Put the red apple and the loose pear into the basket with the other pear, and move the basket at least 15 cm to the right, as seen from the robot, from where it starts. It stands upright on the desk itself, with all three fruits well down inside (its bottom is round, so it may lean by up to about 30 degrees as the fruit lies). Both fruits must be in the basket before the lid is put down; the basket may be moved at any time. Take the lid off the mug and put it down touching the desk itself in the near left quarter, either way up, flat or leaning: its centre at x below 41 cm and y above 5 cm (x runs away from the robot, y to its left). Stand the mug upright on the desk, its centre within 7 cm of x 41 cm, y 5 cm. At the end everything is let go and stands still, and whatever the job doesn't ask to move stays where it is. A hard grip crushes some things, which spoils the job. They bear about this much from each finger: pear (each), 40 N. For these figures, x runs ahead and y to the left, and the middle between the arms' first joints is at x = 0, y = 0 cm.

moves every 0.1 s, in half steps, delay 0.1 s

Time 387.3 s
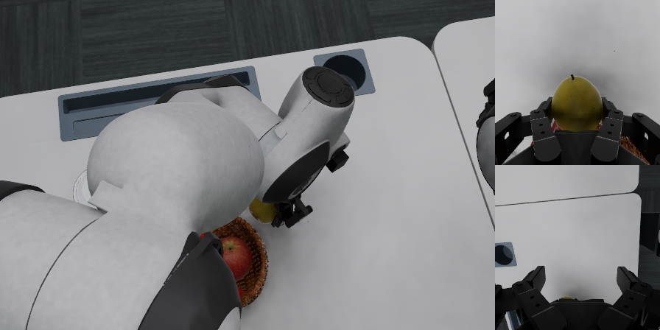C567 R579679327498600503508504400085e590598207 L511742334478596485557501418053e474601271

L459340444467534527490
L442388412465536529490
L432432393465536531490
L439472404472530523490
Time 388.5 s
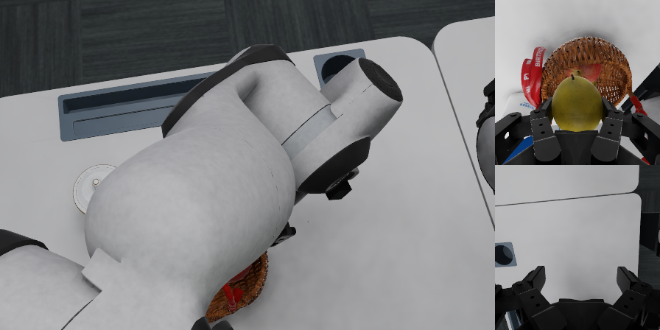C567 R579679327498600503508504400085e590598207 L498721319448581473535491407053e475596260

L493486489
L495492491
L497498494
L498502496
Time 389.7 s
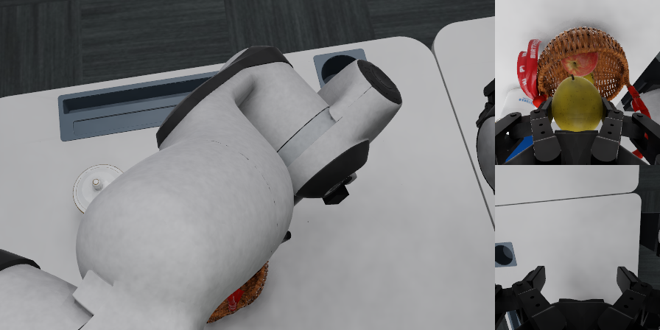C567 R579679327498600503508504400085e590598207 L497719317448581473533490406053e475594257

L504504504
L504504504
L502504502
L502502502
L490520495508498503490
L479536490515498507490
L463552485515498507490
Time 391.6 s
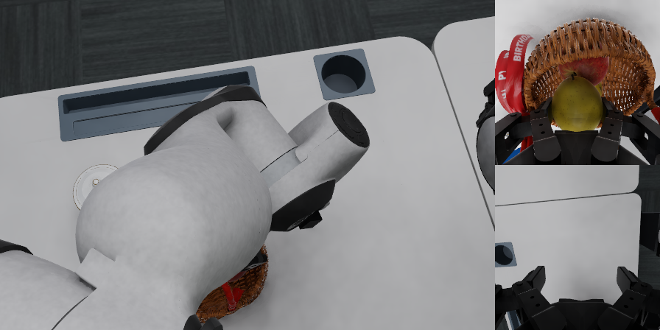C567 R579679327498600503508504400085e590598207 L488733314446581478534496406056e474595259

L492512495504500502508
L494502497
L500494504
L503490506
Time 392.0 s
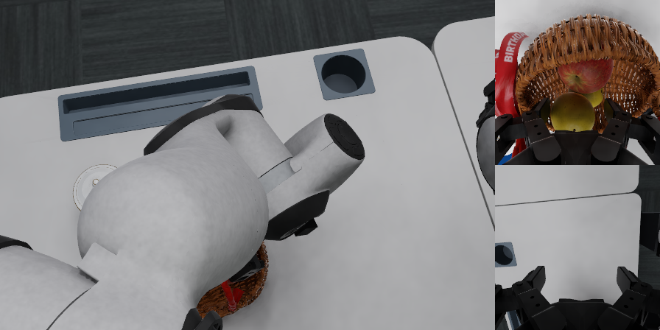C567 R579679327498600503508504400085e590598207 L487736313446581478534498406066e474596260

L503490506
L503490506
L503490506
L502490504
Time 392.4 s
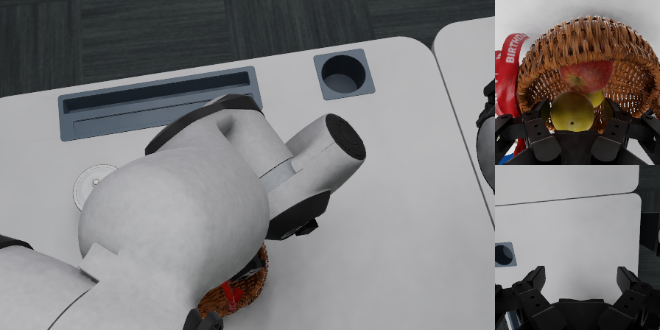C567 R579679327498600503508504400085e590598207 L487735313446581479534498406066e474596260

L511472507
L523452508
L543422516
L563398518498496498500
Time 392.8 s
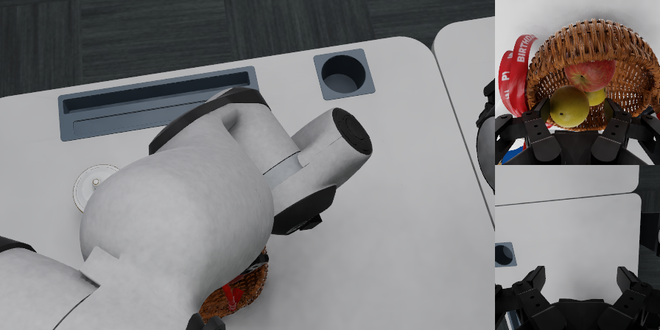C567 R579679327498600503508504400085e590598207 L489732315445581480534500406066e474595259

L564364526499472492484
L559342534499450486484
L533346539504422480485
L510362539510400477500
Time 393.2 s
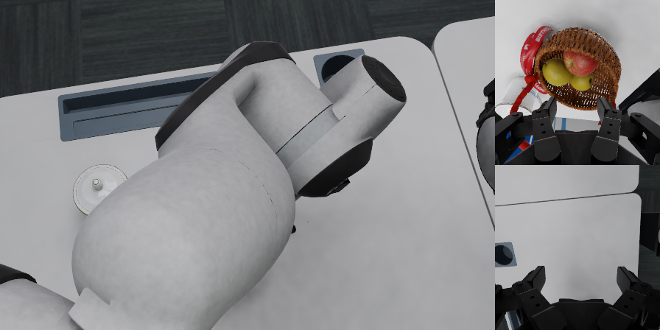C567 R579679327498600503508504400085e590598207 L498713320449582474548502412050e474593253

L487396533512386479500
L474422524514382481500
L466444515513380485500
L465452509515382487500
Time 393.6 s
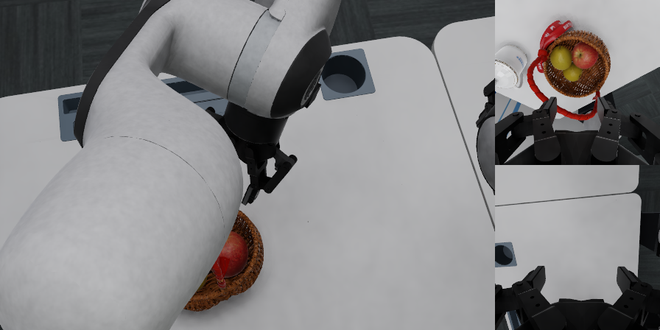C567 R579679327498600503508504400085e590598207 L496695326476589461587502452050e470591248

L458464502517388492500
L450474499517394494500
L441502488518404496500
L435526482516410497500
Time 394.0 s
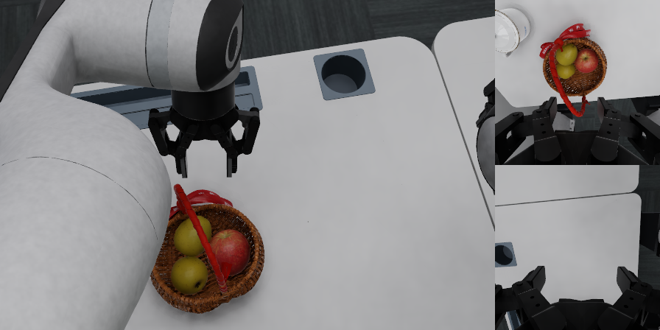C567 R579679327498600503508504400085e590598207 L488688329500593462600502507050e467590242

L452546475512434497500
L471556471508456497500
L492544475506474497500
L504530482504486496500
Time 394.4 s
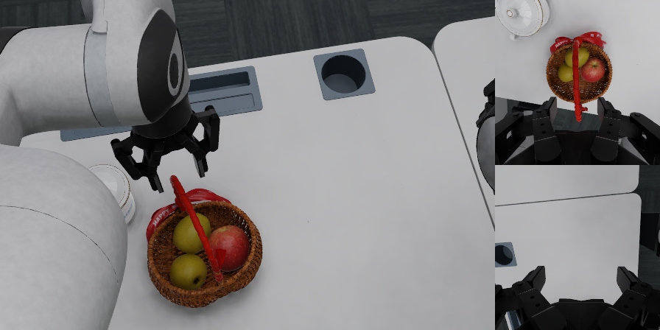C567 R579679327498600503508504400085e590598207 L480693327510595469593502538050e466589235

L507514491504492496500
L507506495504494496500
L507504495502494496500
L507504495502494496500
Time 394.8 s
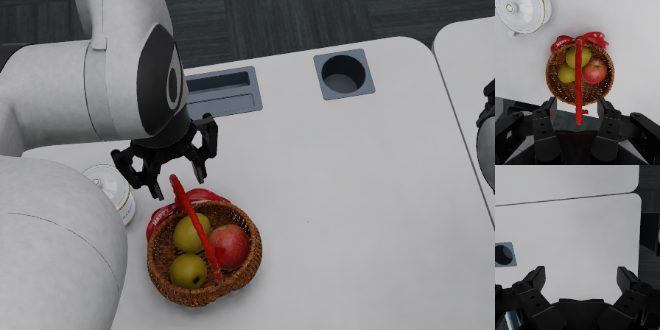C567 R579679327498600503508504400085e590598207 L480695327511595470591502541050e466589234

L505504494502496496500
L501504494
L498502496
hold
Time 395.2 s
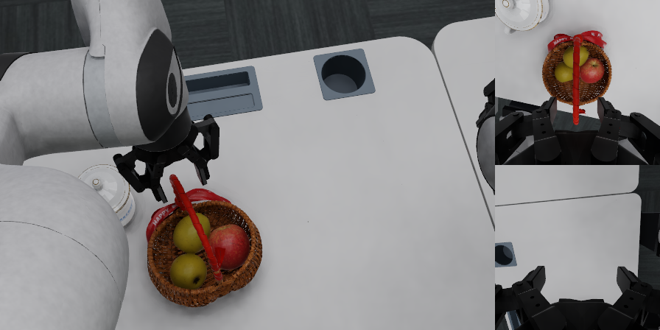C567 R579679327498600503508504400085e590598207 L481696326513595471590500543050e466589233

hold
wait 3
L499518506496502498500
L497538512494504495500
L497550510492504495500
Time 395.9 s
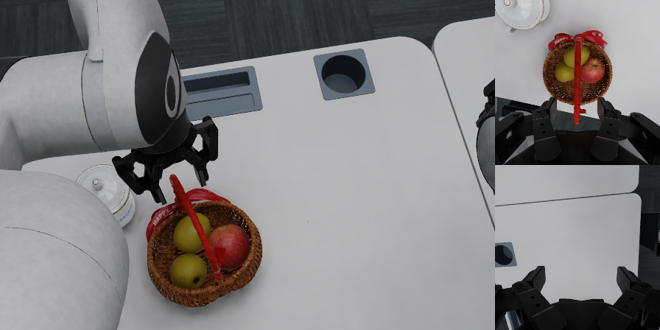C567 R579679327498600503508504400085e590598207 L481696325513595472590500543050e466589233

L499558508492504495500
L502558504494502497500
L504552500
L504536500
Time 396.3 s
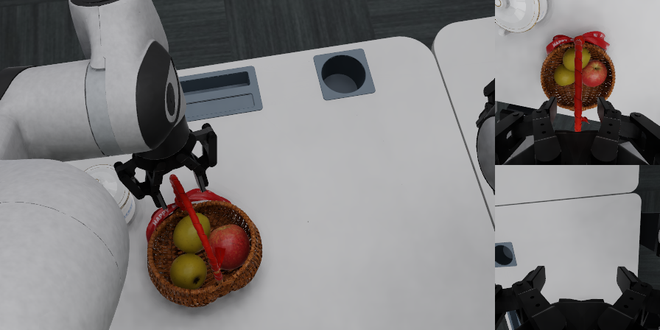C567 R579679327498600503508504400085e590598207 L480703326514594470591500542050e466589236

L504520500
L504510502
L504508504
L503508506
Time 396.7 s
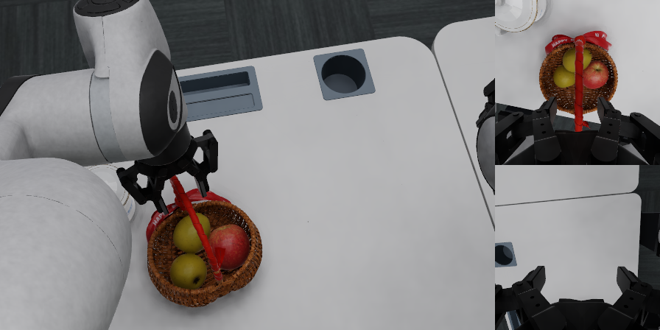C567 R579679327498600503508504400085e590598207 L480705325514594470591500542050e466590238

L504508504
L504506504496502498460
L504504504496502498460
L501500506498502500460
L501494506498500500468
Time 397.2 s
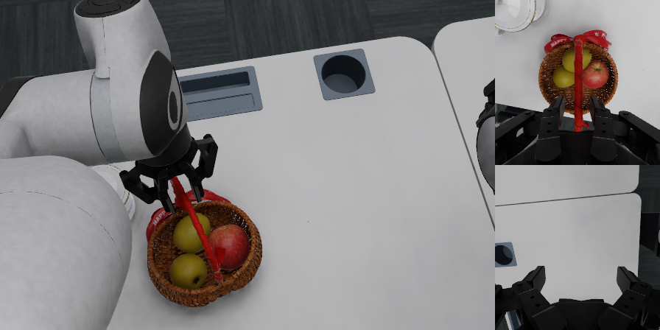C567 R579679327498600503508504400085e590598207 L480706325514594469591500542025e466590238

L501492508500500500483
L501492508500500500489
L503470506500500500489
L505450507500500500489
L538422506502506500490
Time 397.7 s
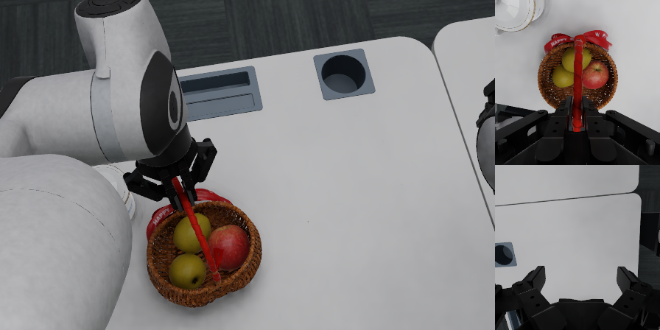C567 R579679327498600503508504400085e590598207 L480706325515594469591500542011e466590239

L568396502502512502490
L609392496506518503490
L634400488510524505490
L647424479511528507490
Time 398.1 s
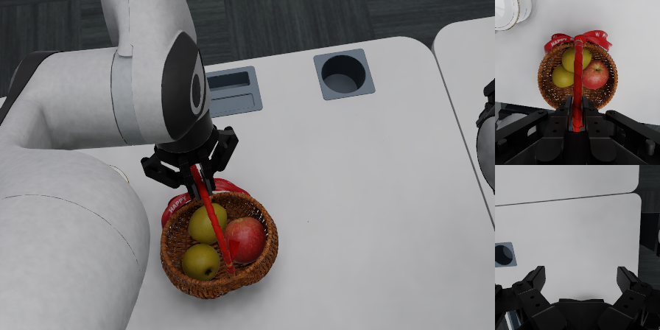C567 R579679327498600503508504400085e590598207 L490698326513594469594499534011e467590237

L649446474513532507490
L645468473514530505490
L641484479514524505490
L632502488512516503490
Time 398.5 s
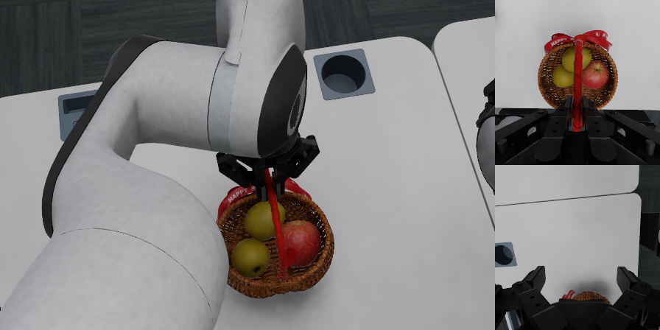C567 R579679327498600503508504400085e590598207 L513694322505596474599499516011e470590234

L627518496510512503490
L600530505506506503490
L577536511
L547530516
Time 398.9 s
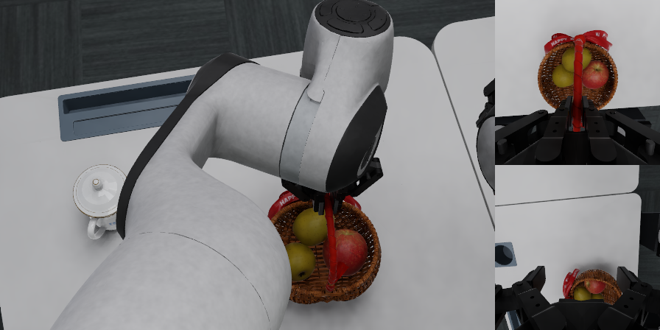C567 R579679327498600503508504400085e590598207 L531699319503598478600498507011e473590237

L524520520
L512512521503498506490
L506504519503498506490
L507494515505498507490
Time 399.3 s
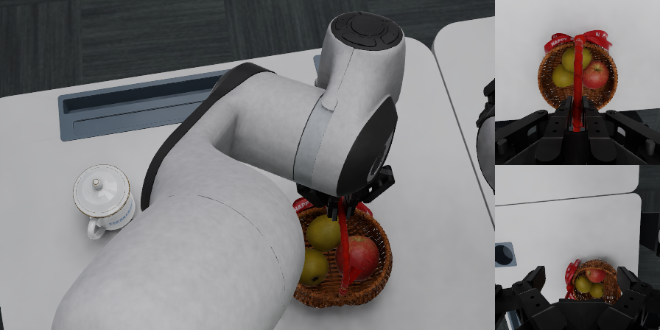C567 R579679327498600503508504400085e590598207 L536705319504597477600497507011e474591243

L503492512505498507490
L503492512505498507490
L503492512505498507490
L503492512505498507490
L503492512505498507490
L503492510503498506490
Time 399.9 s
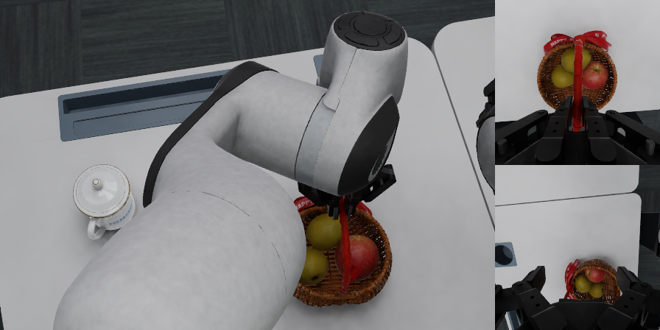C567 R579679327498600503508504400085e590598207 L536706320503597477600498507011e474591244

L501492508
L501492506
L500492504
L498492500
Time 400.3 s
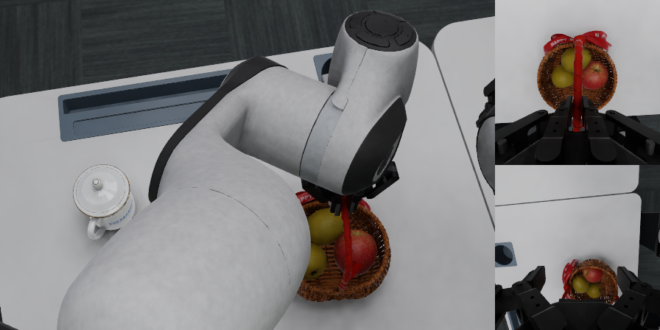C567 R579679327498600503508504400085e590598207 L537705321502598479600500508011e474591245

L496494498
L496496496
L496498496
L498498496
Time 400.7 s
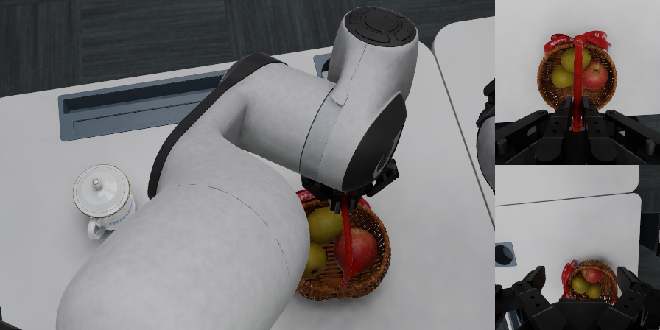C567 R579679327498600503508504400085e590598207 L536705322502598479600500508011e474591245

hold
hold
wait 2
L498498500500500500539
L498498500500500500539
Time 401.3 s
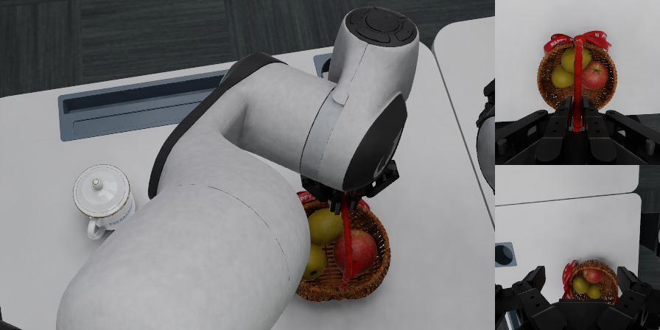C567 R579679327498600503508504400085e590598207 L536705321501598478600500508011e474591245

L498498500500500500539
L498502498500500500527
L495508493500500500514
L495510493
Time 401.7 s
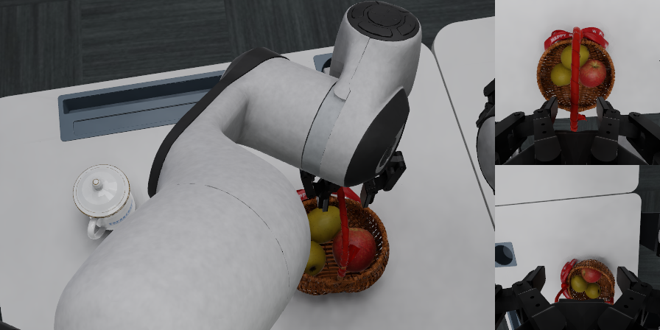C567 R579679327498600503508504400085e590598207 L537703322502598479600500508049e474591245

L495510493
L495510493
L496508496
L498504498
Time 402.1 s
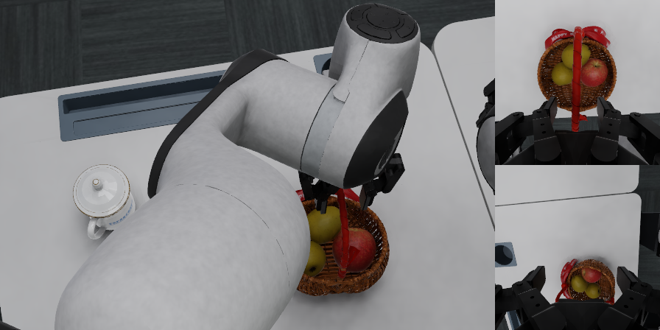C567 R579679327498600503508504400085e590598207 L536704321501598478600501508050e474591245

hold
hold
hold
L501472506
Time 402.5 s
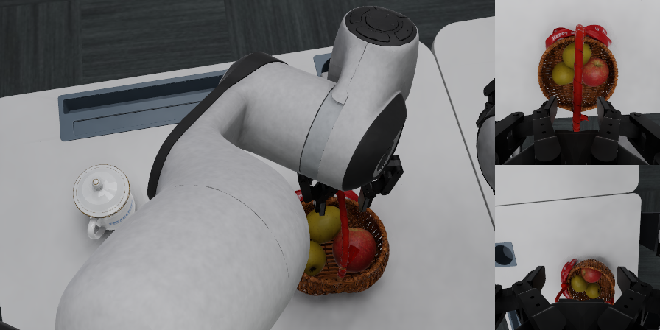C567 R579679327498600503508504400085e590598207 L536705321501598478600501508050e474591245

L499446512
L474416522502500498495
L449394529502500500495
L400404537504502498500
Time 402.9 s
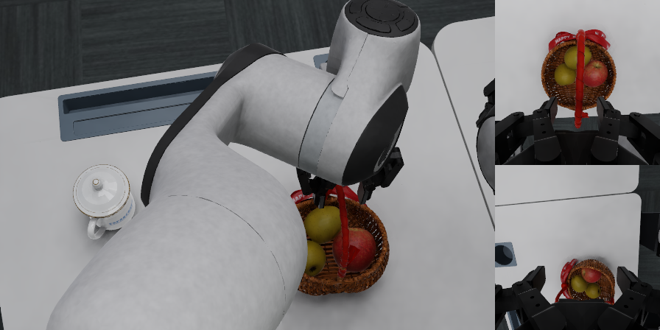C567 R579679327498600503508504400085e590598207 L534699323501598480600501509047e473591241

L364424540504502498500
L336460537506502499500
L322492530508502501500
L317522519508502503500
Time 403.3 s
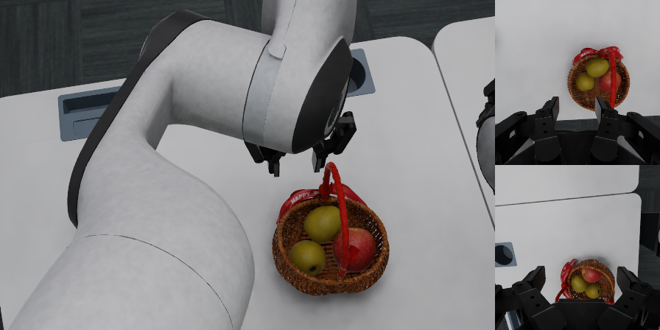C567 R579679327498600503508504400085e590598207 L516687330502599485600499510045e470590233

L320536517510502503500
L322542516512502503500
L324542518512502505500
L326546518512502505500
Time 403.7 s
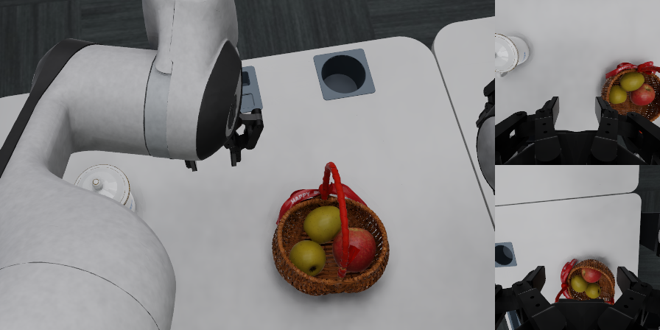C567 R579679327498600503508504400085e590598207 L488691334503599490599499511045e468589228

L328550518512504505500
L336562517510504503500
L342576517508504503500
L368586516506504505500
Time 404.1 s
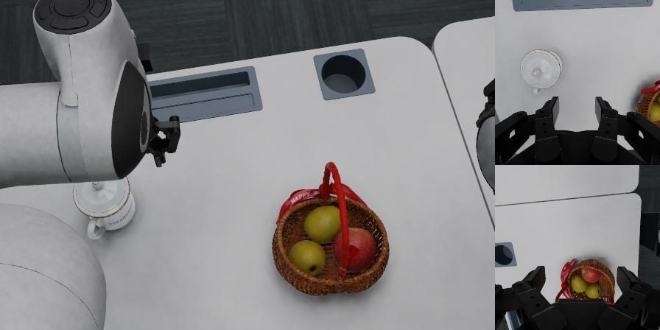C567 R579679327498600503508504400085e590598207 L462699336502600497599499512045e465589228

L390594518
L428586517
L454576516
L474552516
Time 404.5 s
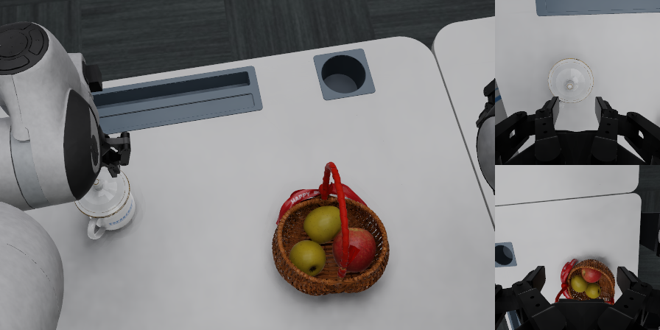C567 R579679327498600503508504400085e590598207 L447710337501600501599499512045e463589234

L485532513
L487516511
L487508509
L487506509
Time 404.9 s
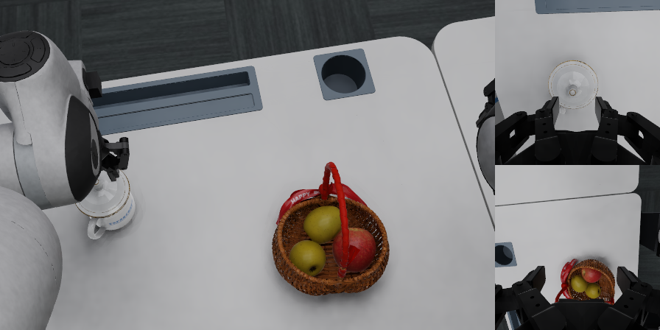C567 R579679327498600503508504400085e590598207 L446714338501600500599499512045e462590238

L487506509
L489506509
L491506509
L495506510
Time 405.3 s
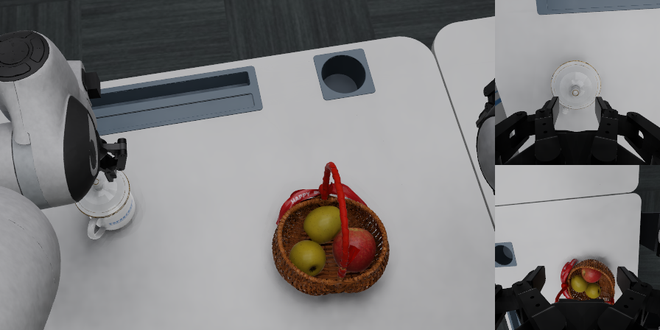C567 R579679327498600503508504400085e590598207 L445714338500600500599500510045e462590238

L499504508
L502502504
hold
hold
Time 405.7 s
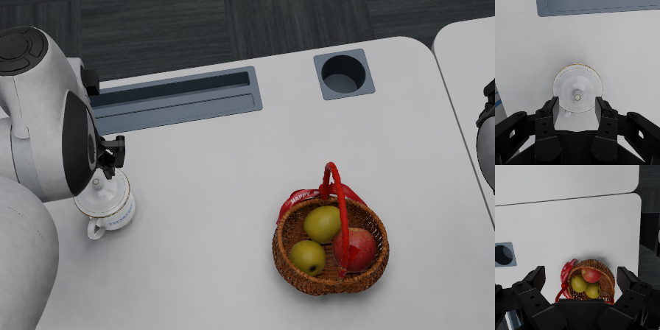C567 R579679327498600503508504400085e590598207 L444715339500600499600500510045e461590241

L500498496
L500498496
L500498496
L500498496
L502498496
L502498496
L502498496
L500516496
L500534496
L500546496
L500554500
